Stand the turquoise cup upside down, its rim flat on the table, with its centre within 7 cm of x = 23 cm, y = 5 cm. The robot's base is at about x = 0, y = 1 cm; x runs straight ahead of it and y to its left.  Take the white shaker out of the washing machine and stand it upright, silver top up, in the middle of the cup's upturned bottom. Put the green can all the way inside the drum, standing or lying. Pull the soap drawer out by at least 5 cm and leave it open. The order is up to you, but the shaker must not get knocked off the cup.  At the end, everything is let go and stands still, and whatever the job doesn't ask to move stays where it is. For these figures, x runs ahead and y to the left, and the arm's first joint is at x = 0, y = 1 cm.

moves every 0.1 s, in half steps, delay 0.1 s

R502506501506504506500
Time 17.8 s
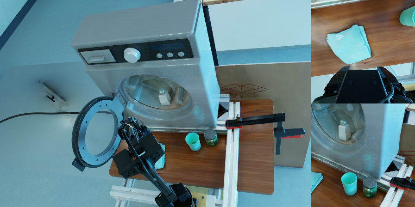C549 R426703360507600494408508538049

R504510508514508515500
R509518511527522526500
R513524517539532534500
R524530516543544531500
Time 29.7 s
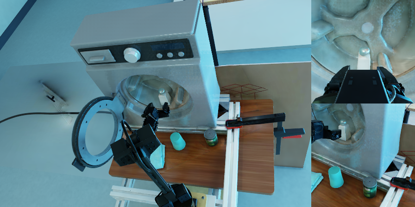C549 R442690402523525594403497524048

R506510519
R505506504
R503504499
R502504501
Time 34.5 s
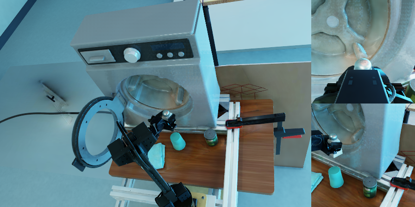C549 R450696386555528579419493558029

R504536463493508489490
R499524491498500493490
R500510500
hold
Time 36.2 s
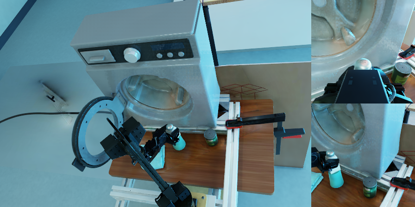C549 R451705381559529575422498562029

R499504502
hold
hold
hold
R500500500500500500520
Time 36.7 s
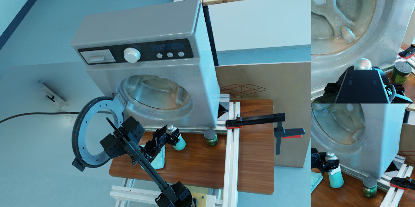C549 R451705381559529575422498562029

R500500500500500500520
R500500500502500501513
hold
hold
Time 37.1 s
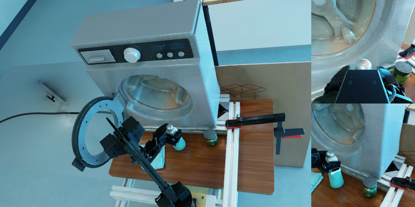C549 R451705381559529575422498562048

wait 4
R499490496498500499500
R501484492496500501500
R494460492
R493442489
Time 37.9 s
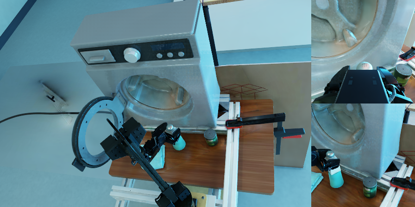C549 R451701380559528575422499562048

R512432483515504518500
R534432473528510530500
R567474463527516534500
R590514456526518538500
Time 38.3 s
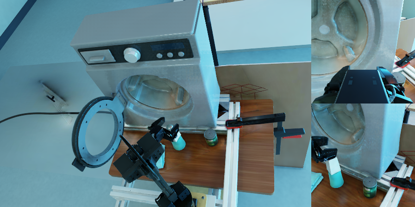C549 R456689376559525577427475564048

R586552456498506508500
R571570462474496483500
R557588468458492480500
R549592474454490481500
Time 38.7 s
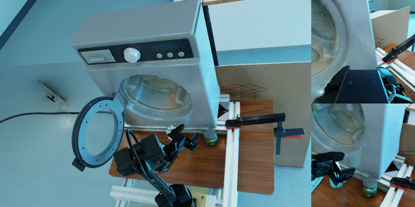C549 R469702370556531577424484562048

R540578486466492487500
R537568491478496497500
R528546503488500498500
R522528509496504499500
